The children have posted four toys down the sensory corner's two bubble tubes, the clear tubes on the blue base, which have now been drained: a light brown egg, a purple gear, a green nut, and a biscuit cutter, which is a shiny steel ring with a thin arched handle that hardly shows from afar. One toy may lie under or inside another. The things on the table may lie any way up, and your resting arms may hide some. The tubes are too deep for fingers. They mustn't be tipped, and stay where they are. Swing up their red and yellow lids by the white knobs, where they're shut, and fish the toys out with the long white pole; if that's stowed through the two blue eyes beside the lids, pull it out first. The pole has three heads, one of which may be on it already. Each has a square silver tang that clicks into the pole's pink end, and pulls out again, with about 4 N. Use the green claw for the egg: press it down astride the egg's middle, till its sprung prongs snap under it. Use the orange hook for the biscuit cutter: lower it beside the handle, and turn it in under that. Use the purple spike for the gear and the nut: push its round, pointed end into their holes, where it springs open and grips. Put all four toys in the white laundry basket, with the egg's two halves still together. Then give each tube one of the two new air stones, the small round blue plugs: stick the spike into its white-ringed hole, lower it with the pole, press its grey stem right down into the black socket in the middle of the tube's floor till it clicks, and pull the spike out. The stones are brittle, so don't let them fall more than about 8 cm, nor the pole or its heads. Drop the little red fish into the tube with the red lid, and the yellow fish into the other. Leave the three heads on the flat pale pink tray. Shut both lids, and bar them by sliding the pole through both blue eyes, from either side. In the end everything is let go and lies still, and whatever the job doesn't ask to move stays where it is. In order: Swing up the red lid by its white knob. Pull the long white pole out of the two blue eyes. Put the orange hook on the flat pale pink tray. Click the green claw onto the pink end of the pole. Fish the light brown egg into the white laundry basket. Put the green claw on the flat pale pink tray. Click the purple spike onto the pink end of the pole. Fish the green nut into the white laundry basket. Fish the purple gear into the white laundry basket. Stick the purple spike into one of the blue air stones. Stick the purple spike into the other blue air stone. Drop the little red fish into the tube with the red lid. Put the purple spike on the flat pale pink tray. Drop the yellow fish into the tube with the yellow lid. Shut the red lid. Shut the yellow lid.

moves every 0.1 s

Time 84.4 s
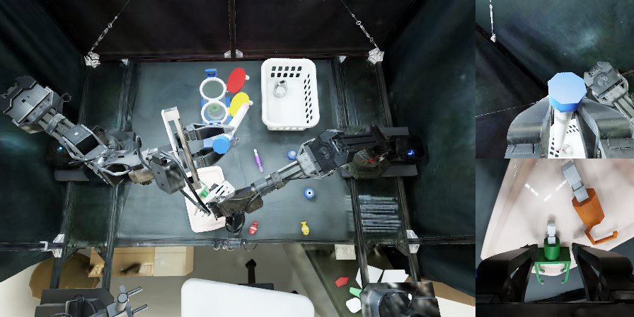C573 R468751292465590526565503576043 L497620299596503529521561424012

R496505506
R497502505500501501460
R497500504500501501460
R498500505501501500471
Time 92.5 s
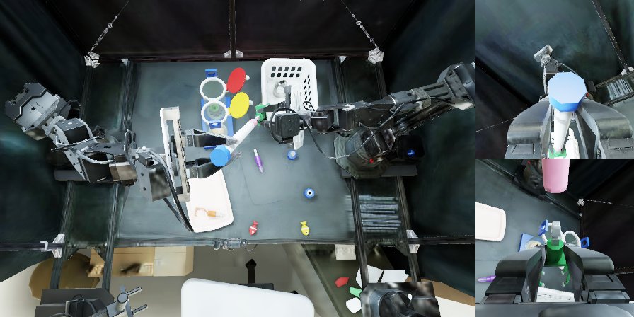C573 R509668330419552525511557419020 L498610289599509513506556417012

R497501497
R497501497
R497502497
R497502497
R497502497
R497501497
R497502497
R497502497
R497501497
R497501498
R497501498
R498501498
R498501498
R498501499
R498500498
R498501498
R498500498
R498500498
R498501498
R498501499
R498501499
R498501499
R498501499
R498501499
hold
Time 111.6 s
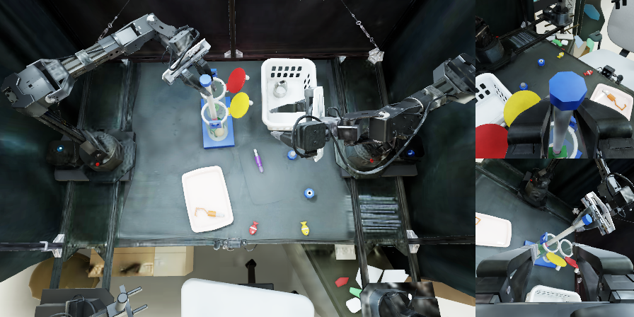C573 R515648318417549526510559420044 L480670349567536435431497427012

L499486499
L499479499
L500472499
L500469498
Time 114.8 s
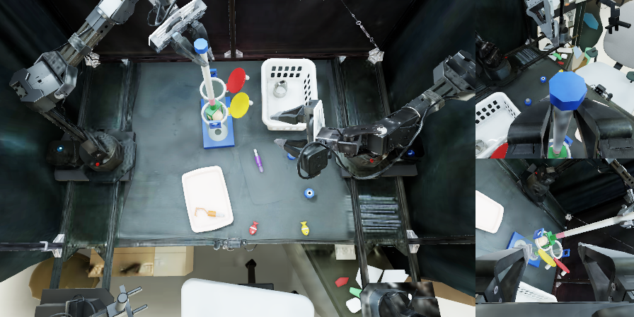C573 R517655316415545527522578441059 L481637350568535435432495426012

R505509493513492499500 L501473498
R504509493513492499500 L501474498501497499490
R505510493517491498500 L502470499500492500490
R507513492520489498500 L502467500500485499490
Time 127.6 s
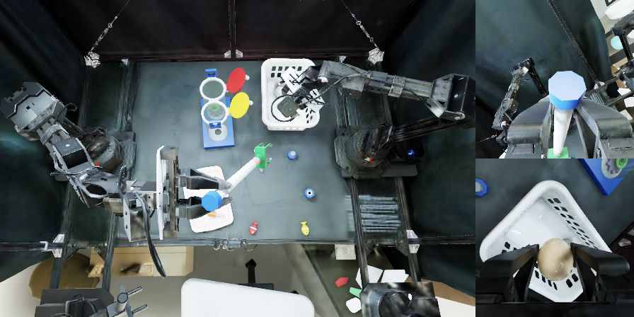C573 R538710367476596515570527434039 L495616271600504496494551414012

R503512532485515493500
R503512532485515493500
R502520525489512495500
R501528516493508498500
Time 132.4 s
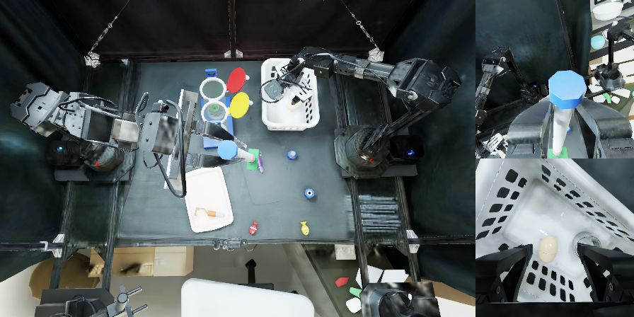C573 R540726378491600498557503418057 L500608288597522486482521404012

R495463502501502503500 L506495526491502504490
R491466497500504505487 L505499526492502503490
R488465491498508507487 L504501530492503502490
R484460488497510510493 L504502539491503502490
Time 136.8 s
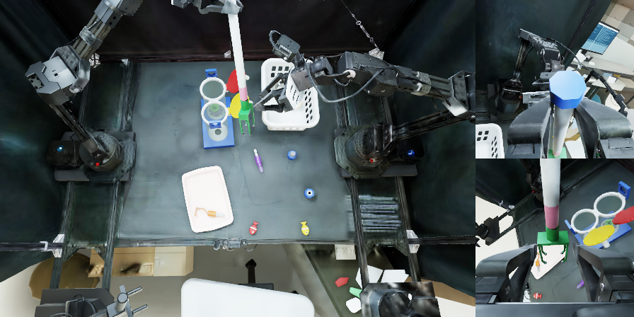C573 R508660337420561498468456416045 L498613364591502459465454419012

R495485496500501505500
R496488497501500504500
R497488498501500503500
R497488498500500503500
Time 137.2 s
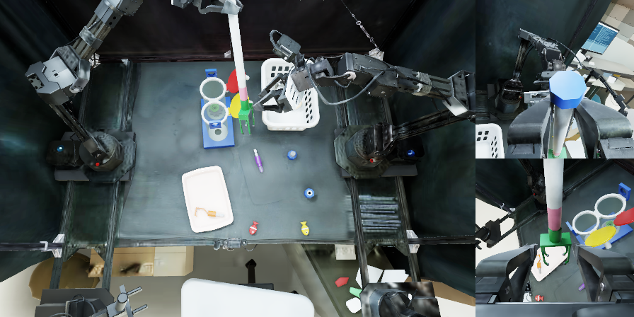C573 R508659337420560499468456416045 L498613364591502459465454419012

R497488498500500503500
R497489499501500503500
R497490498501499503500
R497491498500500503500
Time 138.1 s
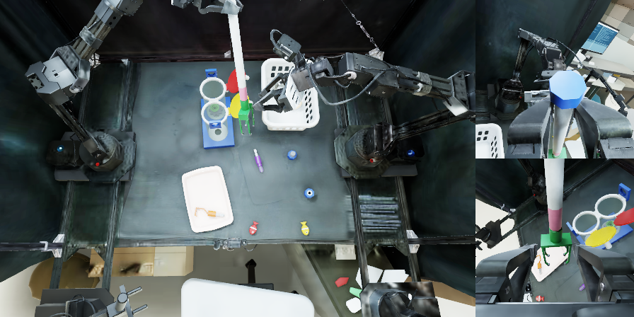C573 R508659337420560499468455417045 L498613364591503459464454419012

R497490499501500503500
R497490499501500503500
R497490498501499503500
R497490498500499503500
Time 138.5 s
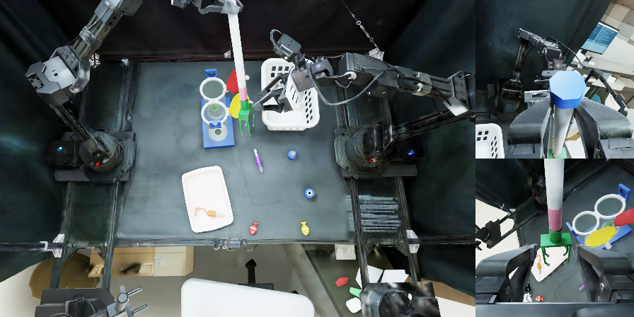C573 R508659337420560500468456416045 L498613364591503459464454419012

R488495500501498503500
R479500502502496503500
R475502503502497503500
R477500505501499504500
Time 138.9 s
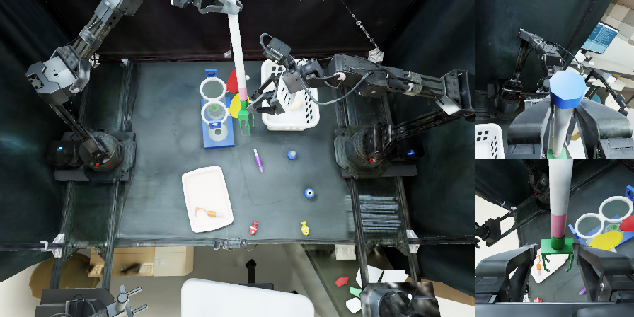C573 R502662337420560497471457415045 L498613364591503459464454419012

R480499502501499504500
R481500502501499503500
R487497501501500503460
R492492500501500503460
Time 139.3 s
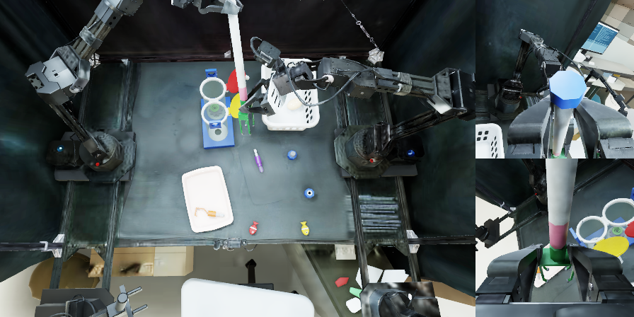C573 R498665337420559497471457414025 L498613364591502459464454419012

R495491500501500503470
R496490500500500503481
R496490500500500503481
R495490500500500503481 L501502501
R496490500500500503490 L500501500500500500514
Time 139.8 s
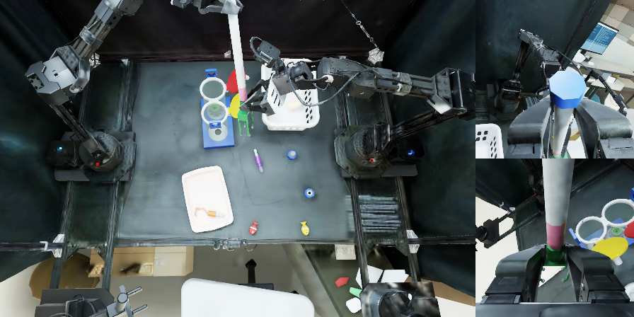C573 R498665337420559497471457414020 L498613364591502459464454419013

R496491500500500503490 L500500501500500500508
R496491499500500503490 L500500501500500500505
R496491500501500503490
R496490500501500503490
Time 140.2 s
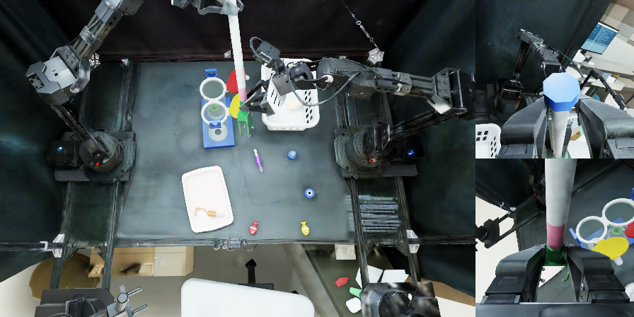C573 R498665337420559497471457414020 L498613364591502458464454419020

R496490500501500503490
R496491501501500503490
R496490500500500503490 L499500499502503505500
R496490500500500503490 L499499499504505509500
R496490500501500503490 L497500499507506511500
R496489500501500503490 L497501500508506512500
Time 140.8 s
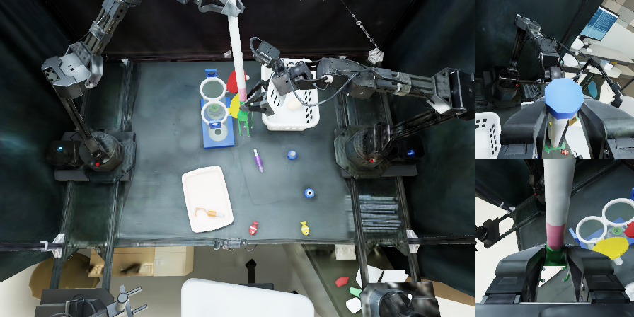C573 R498665337420559497471457414020 L499614363587514452464452420020

R496490499500500503490 L497500501506504507480
R496490500500500503490 L497501502503501503480
R496489501501500503490 L497498500501499500485
R496489501501500503490 L497496499500499500486
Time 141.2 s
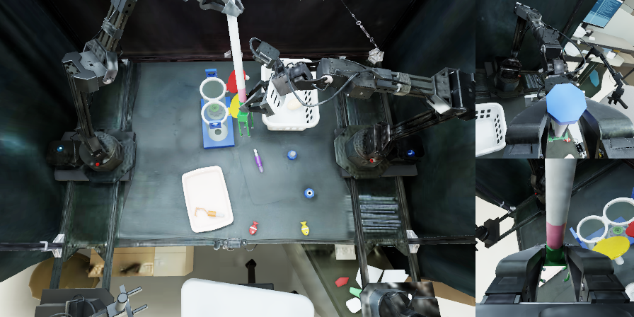C573 R498665337420560497471456415020 L499615364585520451464453419014

R496489500501500504490 L497496499500499500486
R498495498501500504490 L497495499
R500501495501500504490 L497495498
R502506494501500503490 L497495499
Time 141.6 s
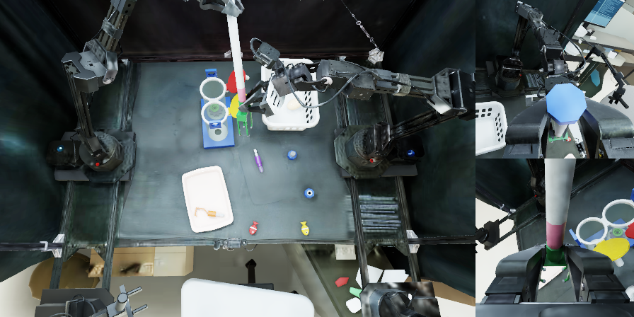C573 R497665337419558498471456415020 L499615364585520451465454419014

R503508489 L497494497
R503513486 L496493498
R503517484 L496493499
R503516485 L494492501
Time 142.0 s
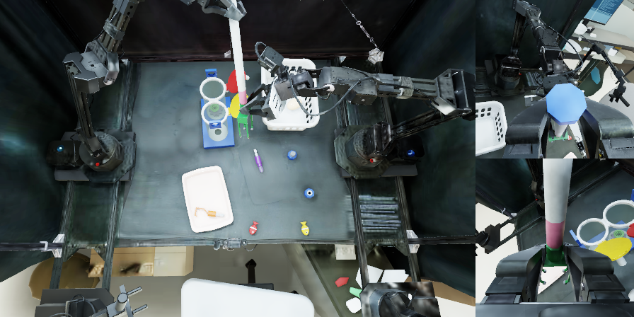C573 R498667336416555499472456415020 L500617363584522451464454419014

R503518485500497497490 L493490503
R503518485500497498490 L493490503
R500510491 L494490501
R499504494 L495492498
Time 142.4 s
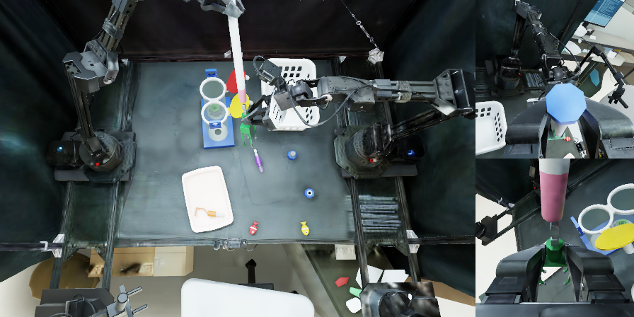C573 R500675332419558497472456415020 L499616364585521451465453419014

R499501495 L495492499
R499501495 L496493499
R499500495 L496493498
R499499494 L495492499
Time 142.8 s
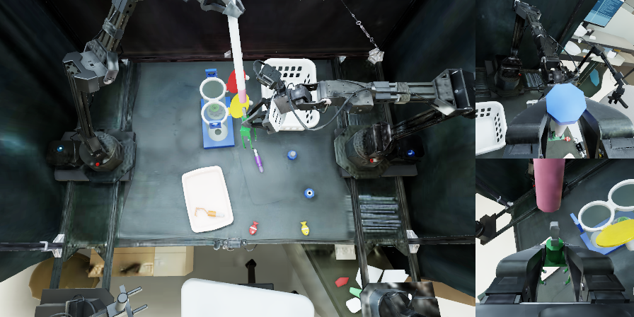C573 R500677331419558497472457415020 L499616364585521451465453419014

R499498495 L495493499
R499496496 L496493499
R499494497 L496493499
R499494497 L496492498
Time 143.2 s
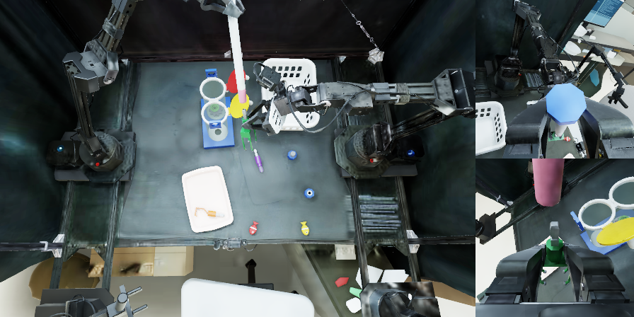C573 R500678331419559497472457414020 L499616364585520451465453419014

R499493497 L496493499
R499493497 L496492499
R499493497 L496493499
R499493498 L496493499
R499493498 L496495499
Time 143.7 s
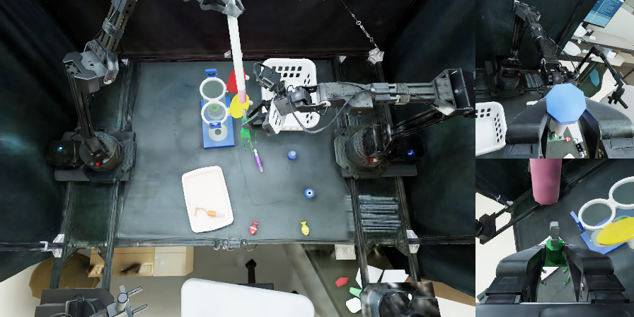C573 R500678331419559497472457414020 L499615364585520451464453419014

R499494498 L496495498
R498493497 L496495499
R499493498 L495492499
R499493497 L495492498
R499493498 L495492498
R498493498 L495491497
R499492498 L495492498
R499494498 L495491498
R499494498 L495492498
R499493498 L495491498
R499494498 L495491498
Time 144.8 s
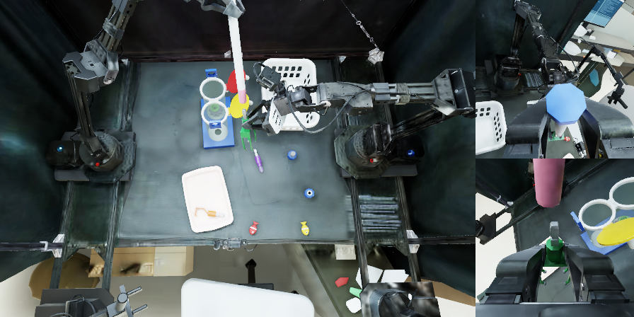C573 R500678331419558497472457414020 L499616364585521451465453419014

R499494498 L495492498
R499494498 L496493499
R499494498 L496493499
R499495498 L496493498
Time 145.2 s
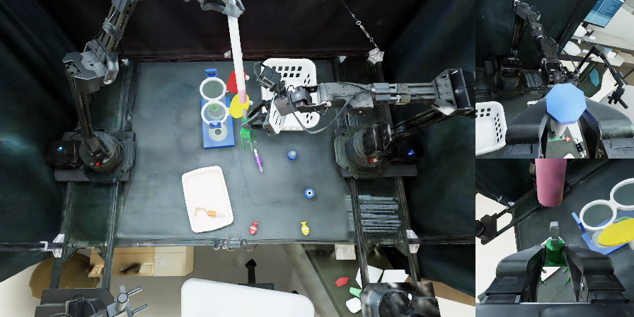C573 R500677330418558497472456414020 L499616364585520451465453419014

R500496499 L496493499
R500497500 L495493499
R500497500 L496493499
R499498500 L496493499
R499498500 L496493498
R499497500 L496494499
R499498500 L496494499
L496494498
R499498500 L496494499
R499498500 L496494499
L496494499
L496494499
L496495500
L496494499
L496494498
L496494499
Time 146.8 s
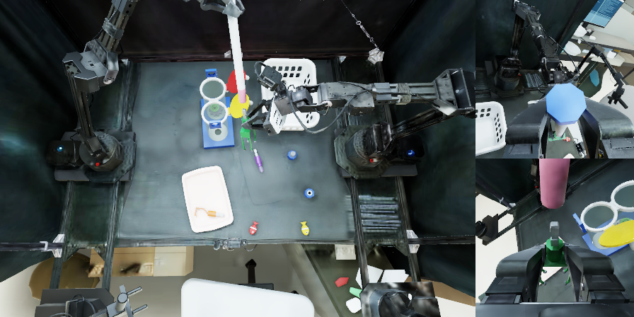C573 R500676330418557497473456414020 L499616364585520451465453419014

L496493499
L496494499
L496494499
R503513500495506496490 L496493499
R505526502491512493490 L496493499
R507532502489515490490 L496494499
R509537501489516488490 L496494498
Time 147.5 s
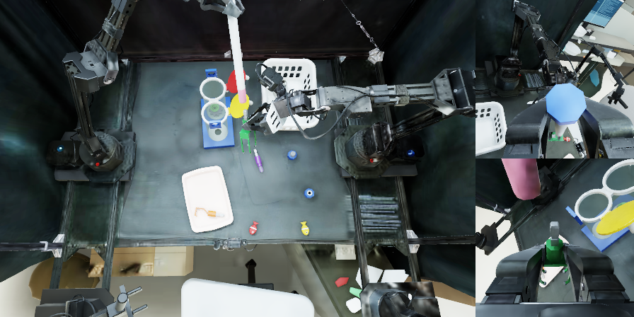C573 R500680330420560501461449424020 L499615364585520451465453419014

R508536498489516488490 L496494499
R507533496490516488490 L496495500
R505532492490516488490 L496494499
R504529491490516488490 L496494499
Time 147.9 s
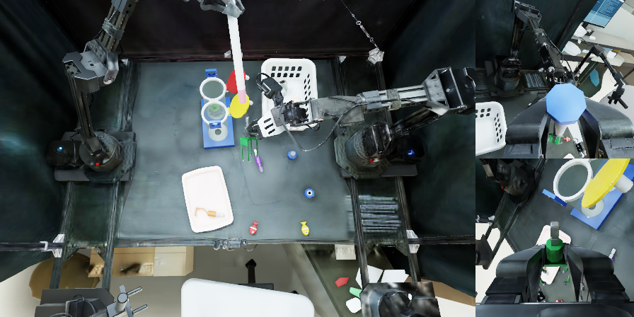C573 R502691328431572507437444446020 L499615364585520451465453419014

R501525485491516489490 L496494499
R499523482491516489490 L496494499
R496522474491516489490 L496494499
R494520469492517489490 L496494498
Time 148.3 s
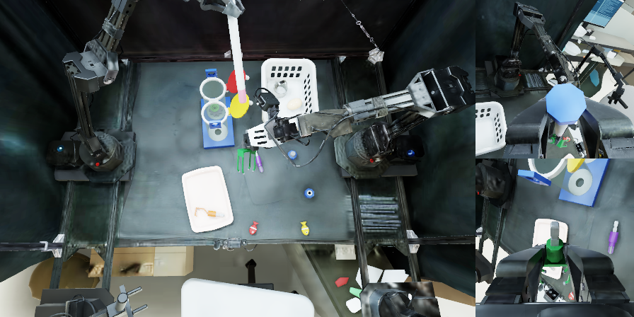C573 R501698320443581510420448470020 L499615364585520451465453419014

R495514478496510493490 L496494499
R494512476496509493490 L496493499
R492513474494512493490 L496494499
R493513476495511493490 L496494499
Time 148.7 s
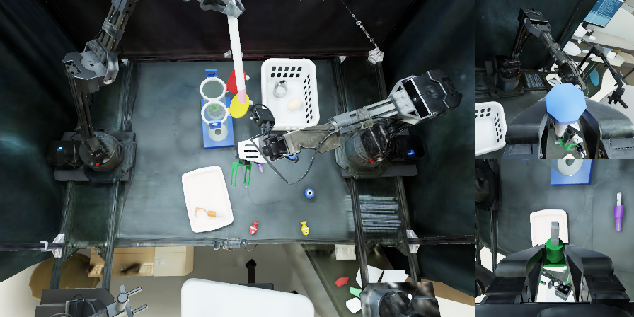C573 R499703311451587511413453486020 L499615364585520451465453419014

R490517474494511492490 L488485499501496495490
R486520475491514491490 L479474499503492491490
R490516484493510493490 L479475499503493492490
R489517489492510493490 L478476499503492491490
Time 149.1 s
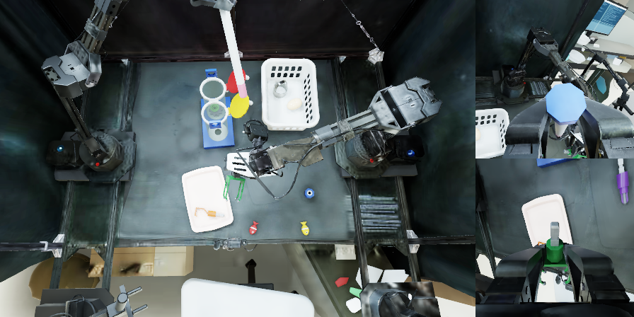C573 R495708303459591508409459501020 L495611364589516456466458416014

R484522491489512492490 L480480501502490490490
R479529496486514491490 L477477503503488488490
R477531502484515491490 L476476504503488487490
R476532509483515491490 L484485503502492492490
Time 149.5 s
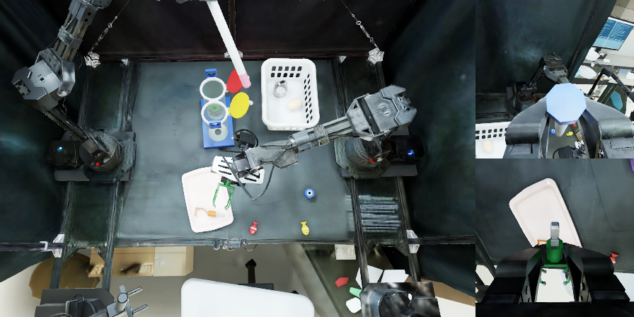C573 R488717298469595499406470519020 L489604364594506467471466411014

R476532512483514492490 L492492502500496496490
R483521510488509495490 L497498501
R484522511488508495490 L498499501
R481523511486509495490 L497499500
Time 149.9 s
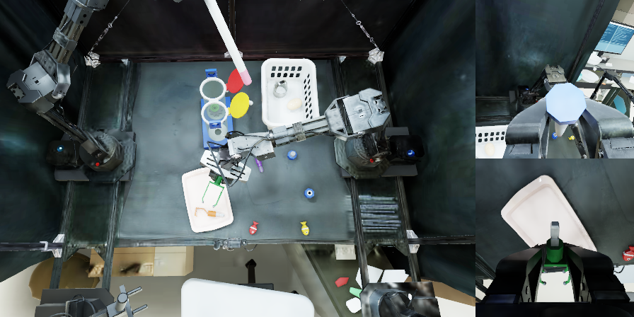C573 R480728301477596484408484537020 L487603365595503470473467410014

R485521510488508495490 L497498500
R483522514488509496490 L496497499
R483524512487508496490 L497497501
R485523511488508496490 L497497500
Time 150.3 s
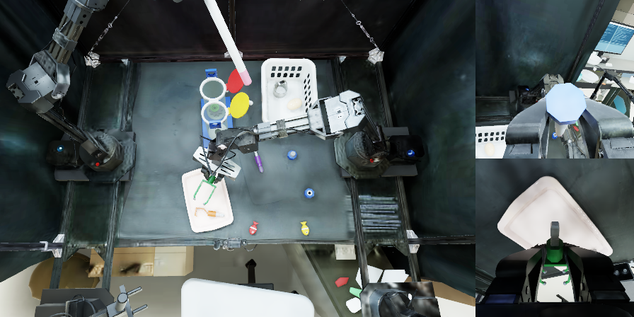C573 R473738304481594472412496547020 L487603365595503470473467410014

R491520510493506497490 L497497501
R497518506496503499490 L497497500
R499515503 L497497500
R501513503 L497497500
